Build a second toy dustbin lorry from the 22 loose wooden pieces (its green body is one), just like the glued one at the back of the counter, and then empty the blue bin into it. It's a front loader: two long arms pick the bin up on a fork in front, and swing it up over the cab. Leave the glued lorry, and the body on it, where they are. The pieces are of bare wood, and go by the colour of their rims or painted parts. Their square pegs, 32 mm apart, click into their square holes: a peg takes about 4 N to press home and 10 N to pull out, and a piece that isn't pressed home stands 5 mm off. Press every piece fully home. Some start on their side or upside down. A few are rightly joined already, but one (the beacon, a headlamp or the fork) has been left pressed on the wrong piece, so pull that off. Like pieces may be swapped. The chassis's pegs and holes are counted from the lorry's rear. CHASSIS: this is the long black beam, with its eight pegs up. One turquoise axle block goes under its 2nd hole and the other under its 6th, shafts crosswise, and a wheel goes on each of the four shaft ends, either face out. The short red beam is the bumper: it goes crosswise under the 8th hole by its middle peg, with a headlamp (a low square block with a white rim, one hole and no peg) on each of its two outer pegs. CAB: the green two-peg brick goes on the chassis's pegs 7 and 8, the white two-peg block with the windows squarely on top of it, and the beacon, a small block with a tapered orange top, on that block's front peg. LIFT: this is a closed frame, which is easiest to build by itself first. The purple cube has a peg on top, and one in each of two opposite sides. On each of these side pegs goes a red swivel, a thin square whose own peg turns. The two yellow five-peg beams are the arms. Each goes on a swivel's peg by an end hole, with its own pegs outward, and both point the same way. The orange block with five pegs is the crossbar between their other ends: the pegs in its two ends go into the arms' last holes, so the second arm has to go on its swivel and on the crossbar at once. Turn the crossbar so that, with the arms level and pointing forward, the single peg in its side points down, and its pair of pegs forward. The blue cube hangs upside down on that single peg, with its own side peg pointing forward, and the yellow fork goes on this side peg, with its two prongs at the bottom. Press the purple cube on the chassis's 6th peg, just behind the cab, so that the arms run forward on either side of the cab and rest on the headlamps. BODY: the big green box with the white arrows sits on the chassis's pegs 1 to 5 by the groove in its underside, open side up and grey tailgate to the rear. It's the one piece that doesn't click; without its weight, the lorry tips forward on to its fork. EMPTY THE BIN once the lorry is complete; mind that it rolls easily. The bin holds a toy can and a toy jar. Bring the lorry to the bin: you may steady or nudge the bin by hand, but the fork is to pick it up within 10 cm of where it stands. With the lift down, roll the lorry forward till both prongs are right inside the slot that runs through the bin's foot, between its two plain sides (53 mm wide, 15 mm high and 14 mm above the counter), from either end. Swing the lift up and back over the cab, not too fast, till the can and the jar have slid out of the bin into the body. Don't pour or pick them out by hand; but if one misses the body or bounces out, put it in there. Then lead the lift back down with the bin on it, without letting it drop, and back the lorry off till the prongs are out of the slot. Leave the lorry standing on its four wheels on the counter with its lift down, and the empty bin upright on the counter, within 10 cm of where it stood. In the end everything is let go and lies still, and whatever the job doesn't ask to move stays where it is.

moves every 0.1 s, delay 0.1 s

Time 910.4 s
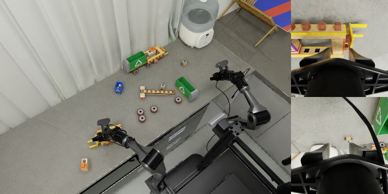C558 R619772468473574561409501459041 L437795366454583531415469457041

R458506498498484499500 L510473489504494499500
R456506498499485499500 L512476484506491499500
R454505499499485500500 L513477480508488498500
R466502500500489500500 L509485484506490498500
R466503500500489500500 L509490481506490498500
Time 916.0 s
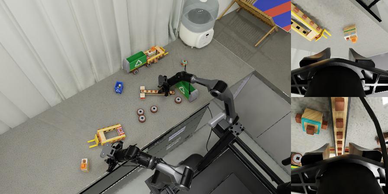C558 R526808459440580499502500400041 L454771327437575521469500405041

R496521501
R497519501
R498517501
R499516501
R499517502
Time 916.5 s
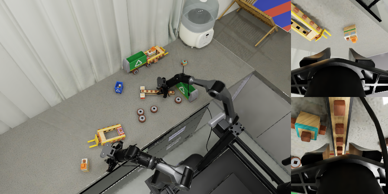C558 R524812459440580499502500400041 L454771327437575521469500405041

R499517501
R500514501
R501511501
R501509501
R501509501
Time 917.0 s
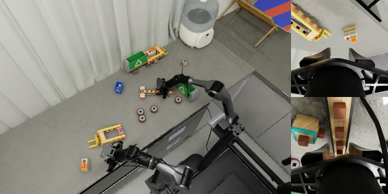C558 R524814459440580499502500400041 L454771327437575521469500405041

R501509501
R502508501
R502505501
R501502501
hold
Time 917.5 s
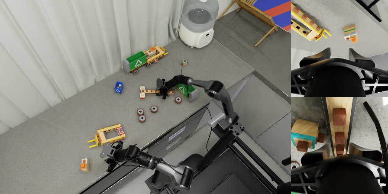C558 R524816459441581499502500400041 L454771327437575521469500405041

hold
hold
R500500501500500500460
R500500500500500500460
R500500501500500500469
R500500501500500500469
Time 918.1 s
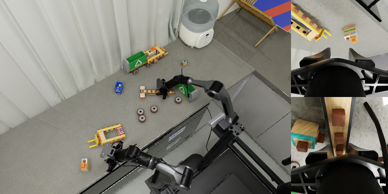C558 R524816459441581499502500400031 L454771327437575521469500405041

R500500501500500500469
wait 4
R500488500
R500475501
R501457501500502501490
R503442502500505502490
R508429507500508503490
R513424511500510504490
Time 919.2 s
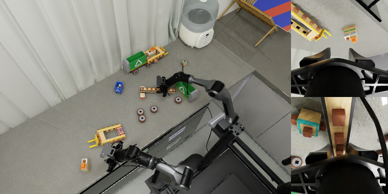C558 R525804460442581499498498400031 L454771327437575521469500405041

R522427519500512504490
R528432524500514504490
R535440531500516504490
R539446535500518504490
R538458534501517504490
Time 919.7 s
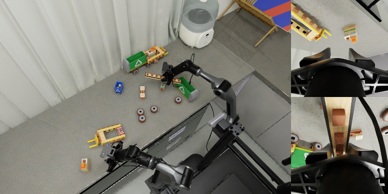C558 R535781471440579509478495402031 L454771327437575521469500405041

R535466531501515504490
R531472529501513504490
R531476529501513504490
R531479530502513504490
R532480531502514504490
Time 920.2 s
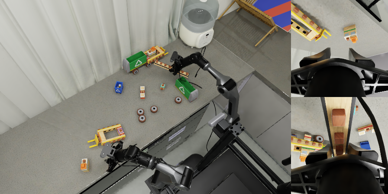C558 R549774484441578520460493409031 L454771327437575521469500405041

R532484532502514504490
R533487532502514504490
R533489532502514504490
R521489522503510503490
R520493522503510503490
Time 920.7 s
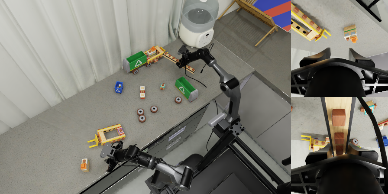C558 R563773497444577529444490418031 L454771327437575521469500405041

R523497525502511503490
R529501531502513504490
R521499524502510503490
R520505524502510503490
R520510525502511503490
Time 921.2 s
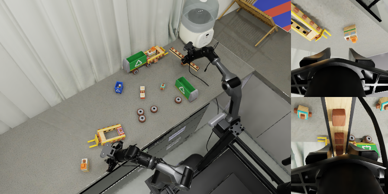C558 R571774505446576536434489425031 L454771327437575521469500405041

R525515530501513503490
R518511523501509503490
R517514522502509503490
R517518523502510503490
R520522527502512503490
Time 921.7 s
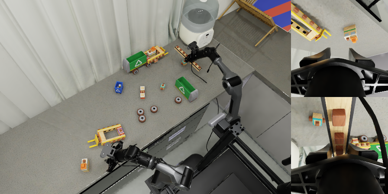C558 R580781513450576542425487435031 L454771327437575521469500405041

R520528526502512503490
R518530523502511503490
R514528519502510503490
R510519515503508502490
R506514512503506502490
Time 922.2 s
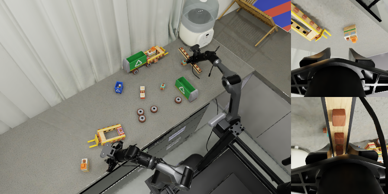C558 R587796520455576547418484446031 L454771327437575521469500405041

R504511509504505502490
R503510508504505502490
R502509507503504501490
R502506507503503501490
R501503506503503501490
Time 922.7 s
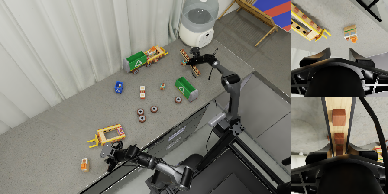C558 R588802521456576549415483450031 L454771327437575521469500405041

R501502506503503501490
R502502506504502501490
R502503505504502501490
R502501505504502500490
R501498505503501500490
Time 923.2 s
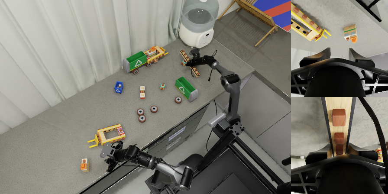C558 R588806522456575550414482451031 L454771327437575521469500405041

R501495505503501500490
R501493505504501500490
R501492505504501500490
R501492505504501500490
R501493503503501500490
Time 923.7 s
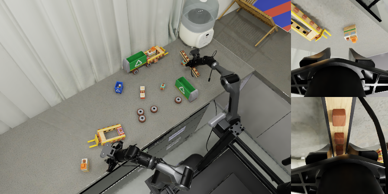C558 R589806522456575550414482452031 L454771327437575521469500405041

R500494502
R500495501
R500496500
R499496500
R499497500
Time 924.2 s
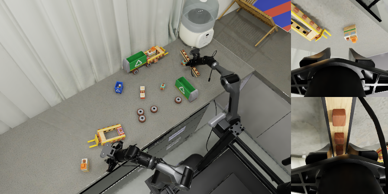C558 R589805523457574552414483452031 L454771327437575521469500405041

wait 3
R499504499499499499490
R498507499
R498510498498499499490
R498511498497500499490
R499514499
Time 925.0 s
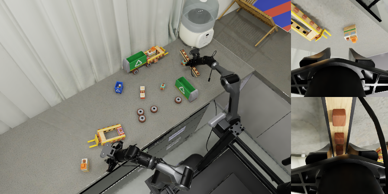C558 R588805523457574552414484452031 L454771327437575521469500405041

R500517499
R500518500
R500516500
R500513500
R500511499
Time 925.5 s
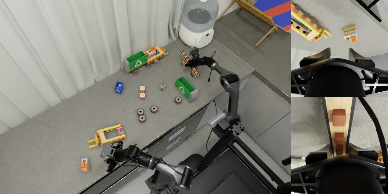C558 R588808523458575551414484452031 L454771327437575521469500405041

R500510499
R500510499
R499509499
R500508500
R500505500
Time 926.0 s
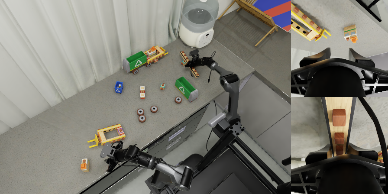C558 R588809523458575550414484452031 L454771327437575521469500405041

R500502500
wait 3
R498499501
R496499501
R493499502
R492498503
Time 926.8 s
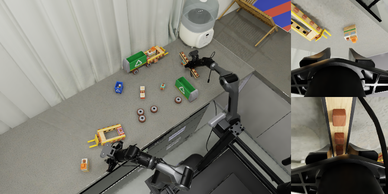C558 R588811523458576550414483453031 L454771327437575521469500405041

R492497503
R492497503
R494497502
R496497501
R498496500499499495490
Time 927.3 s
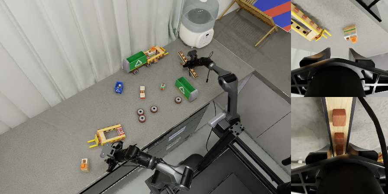C558 R585811523458575550414483453031 L454771327437575521469500405041

R498496500498499491490
R498495500497500488490
R499496500497500487490
R500496500496500487490
R500496500496500487490
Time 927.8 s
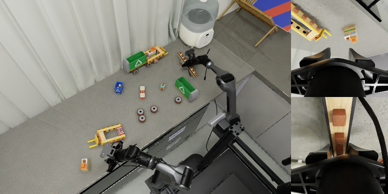C558 R584810524468582546413493452031 L454771327437575521469500405041

R503497500498497490490
R506498501499493494490
R506498499500501496490
R505499497500512498490
R505499497500509499490
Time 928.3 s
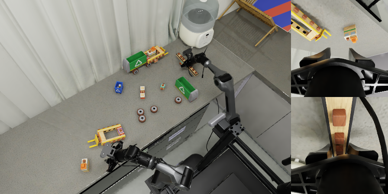C558 R584810524474585545412498452031 L454771327437575521469500405041

R508499499500500498490
R508501499500495497490
R508502499500497497490
R507502498
R507502498
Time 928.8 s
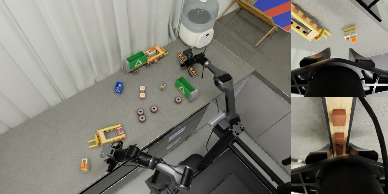C558 R584810524473585545412498452031 L454771327437575521469500405041

R506501498
R507502498
R507501498
R506501498
R505501498
R505501498
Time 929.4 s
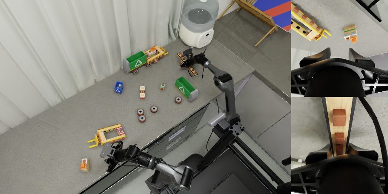C558 R584810524474585546412499452031 L454771327437575521469500405041

R504501498
R503502499
R502502499
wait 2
R504510495496498498490
R506520491493496497490
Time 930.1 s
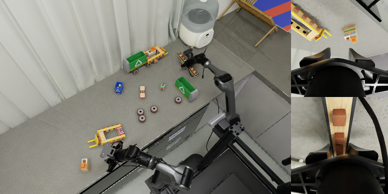C558 R585810523475586545412500452031 L454771327437575521469500405041

R507525488491494496490
R508530485489494496490
R506529485491498494490
R504527486493503492490
R501527487493507497490
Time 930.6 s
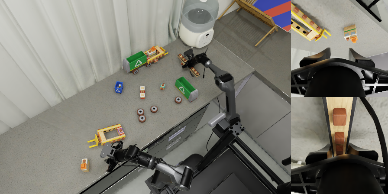C558 R587811522476587543414501449031 L454771327437575521469500405041

R501528486493508503490
R501526487489508501490
R500522489486508497490
R502523489489503495490
R503526490494498495490
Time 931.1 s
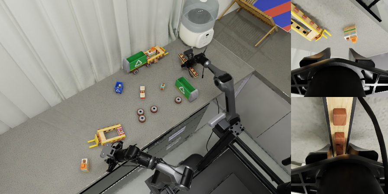C558 R586811522478588542409497458031 L454771327437575521469500405041

R504527490495494496490
R505527490494493496490
R501516496497495498490
R497507501501498501490
R495504503502499502490
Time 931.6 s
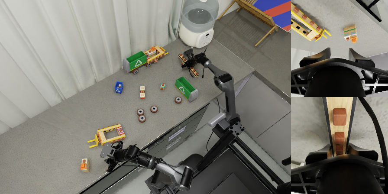C558 R587811522477587543412499453031 L454771327437575521469500405041

R494501506504499502490
R494501506503499502490
R495502505503499502490
R495501505503499502490
R495501505
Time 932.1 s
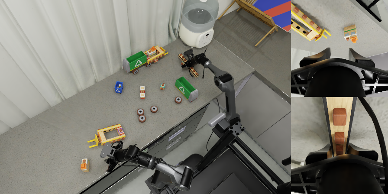C558 R587811522476587544412499453031 L454771327437575521469500405041

R495501504
R495501503
R495501503
R496500502
R496500501
